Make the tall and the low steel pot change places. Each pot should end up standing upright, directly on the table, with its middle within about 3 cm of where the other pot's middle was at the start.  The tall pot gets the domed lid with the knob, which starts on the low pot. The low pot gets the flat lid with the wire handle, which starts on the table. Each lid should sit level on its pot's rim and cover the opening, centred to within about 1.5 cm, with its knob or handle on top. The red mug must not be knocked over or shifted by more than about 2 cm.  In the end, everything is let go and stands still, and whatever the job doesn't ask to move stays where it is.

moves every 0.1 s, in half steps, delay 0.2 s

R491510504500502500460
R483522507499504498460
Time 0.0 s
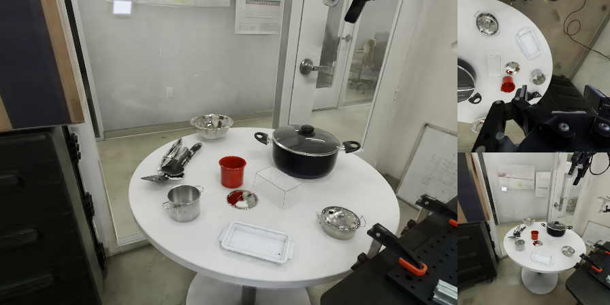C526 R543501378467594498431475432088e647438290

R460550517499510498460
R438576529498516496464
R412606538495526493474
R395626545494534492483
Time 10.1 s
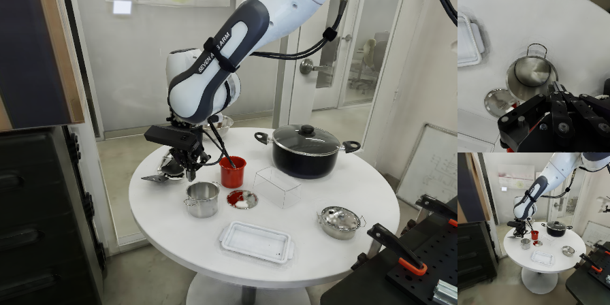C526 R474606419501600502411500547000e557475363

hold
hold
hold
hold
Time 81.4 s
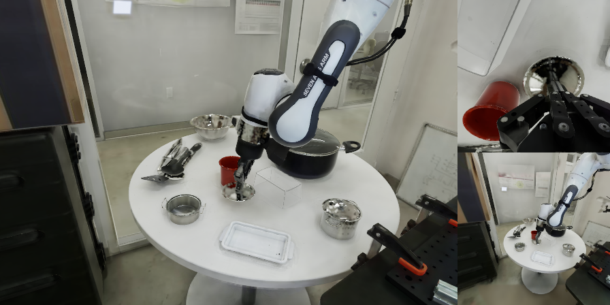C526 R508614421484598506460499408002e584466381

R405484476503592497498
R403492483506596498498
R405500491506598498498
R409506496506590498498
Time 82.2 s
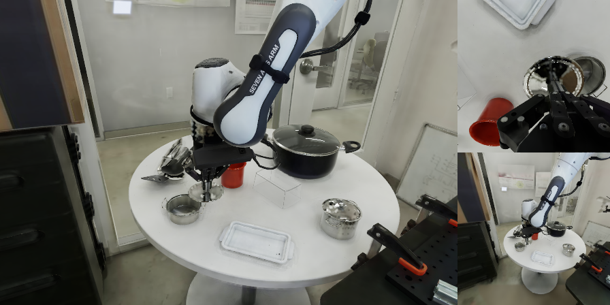C526 R483608409496599514404499473002e562465361

R476530521504512500498
R485526522504506498498
R487522521
R487518516
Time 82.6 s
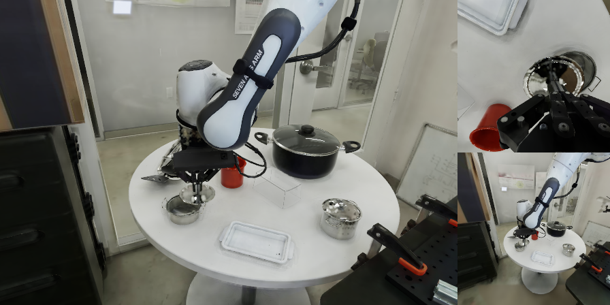C526 R480609409497599515402499482002e559468359

R487518514
R489518514
R489518514
R489518514
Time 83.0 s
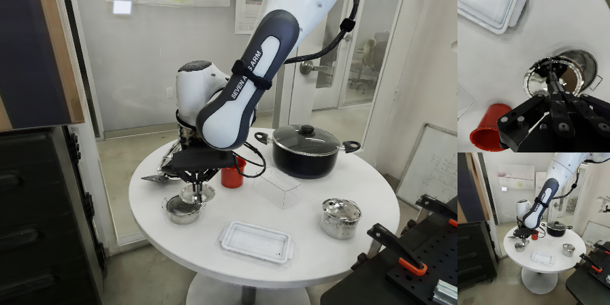C526 R480609410497599515402500483002e559469360

R489518514
R489518514
R490516511
R490514507
R493508503
R496502502
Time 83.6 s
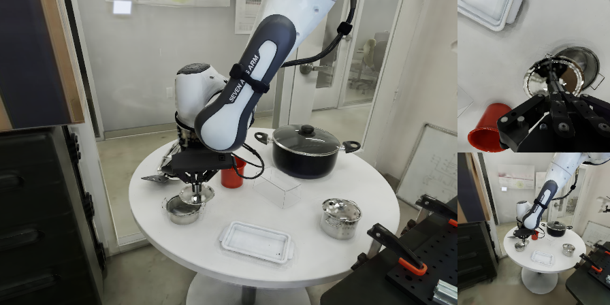C526 R479611411497599516401500483002e558470360

hold
hold
hold
hold
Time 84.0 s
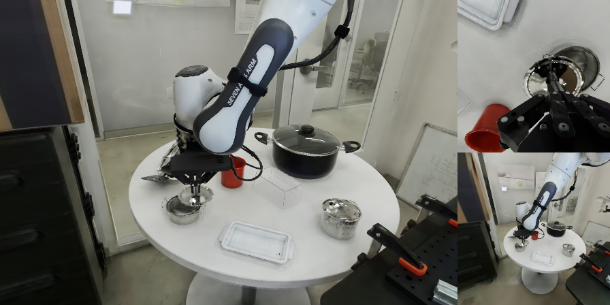C526 R478612412497599516401500483002e557471360

hold
R486502493
R473506488
R465514485
R463520485
R467524488
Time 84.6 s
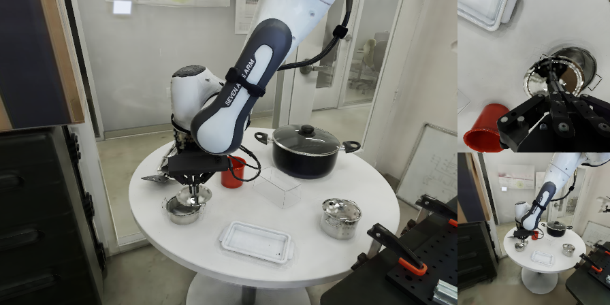C526 R476612411498599517401500483002e556472359

R473524494
R477520497
R482516499
R487516499
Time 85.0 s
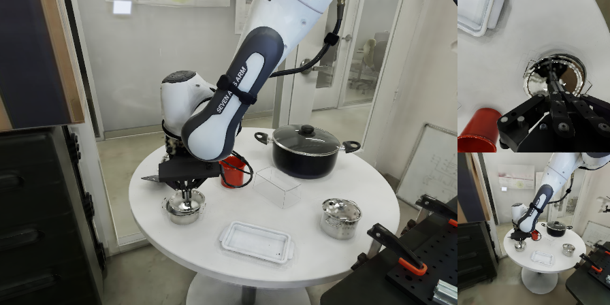C526 R472615408498599517401501483002e554475358

R489518500
R492520501
R494518501
R494512502
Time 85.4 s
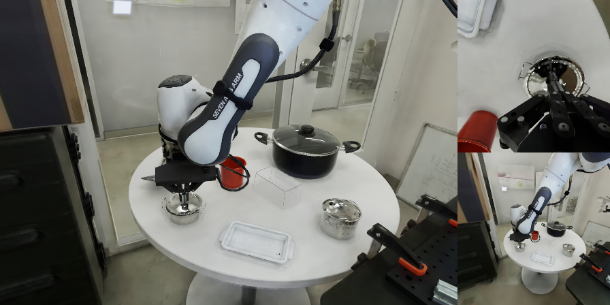C526 R470616408498599517401501483002e553477358

R496506502
R496504502
hold
hold
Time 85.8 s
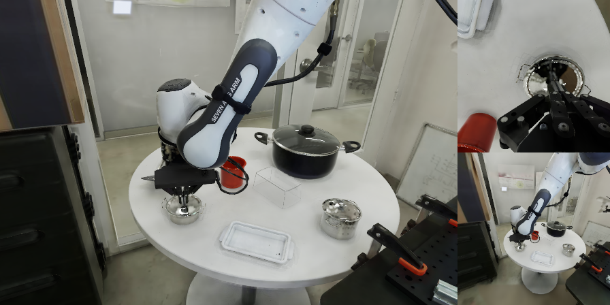C526 R470618408498599517401501483002e552479358

hold
R498502501501500502540
R498500501501500502540
R498500501501500502540
R498498501501500502540
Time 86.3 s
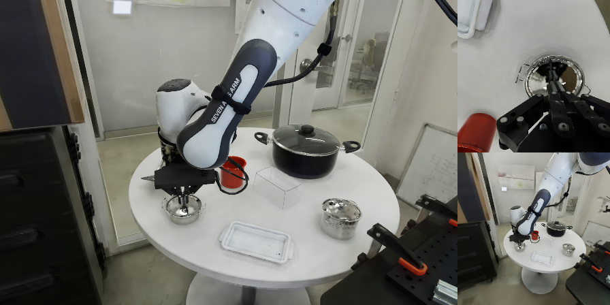C526 R470618408498599517401501483013e552479358

R498486501501500502540
R498474501501500502540
R500440500500500500540
R506408498500500500539
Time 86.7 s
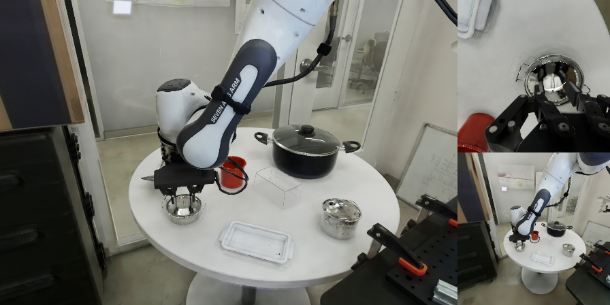C526 R469618408498599517401501483044e552479358

R517382493500500500529
R528370484497500499521
R539382474497498497512
R546396469
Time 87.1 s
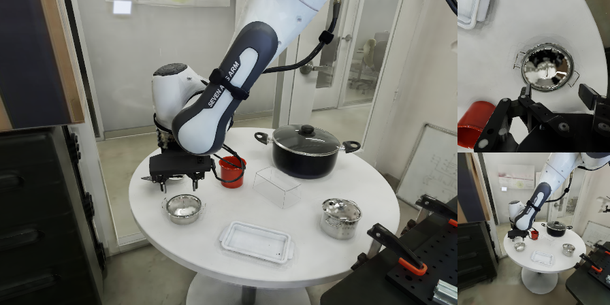C526 R467608410497598519401500484080e554474357

R545424468495496498500
R542446471495496498500
R536468473495496498500
R530482478496494500500
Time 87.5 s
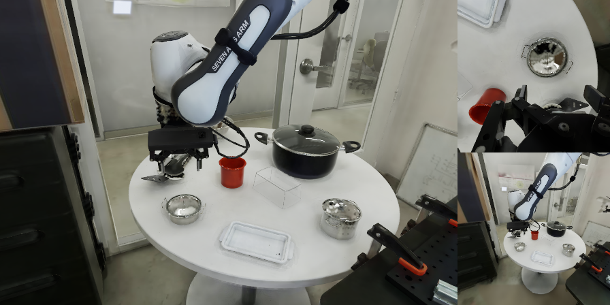C526 R470594409497598519401500486088e558464354

R524488481496494500500
R521490482496494500500
R517490484496494500500
R515488485496494502500
